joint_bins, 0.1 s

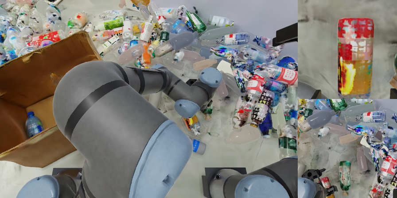R joints -71 -54 -113 -78 83 16, 372 -356 595, 43 0 -90, 2 -100 0, 88. L joints -133 -129 -101 -43 84 -65, 334 -222 119, -11 -4 -99, 37 -93 -1, 88. Camera 74 6 937, 38 0 -92, 0 -100 0

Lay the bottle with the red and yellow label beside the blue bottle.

128 128 128 128 128 128 255 128 128 128 128 128 128 255
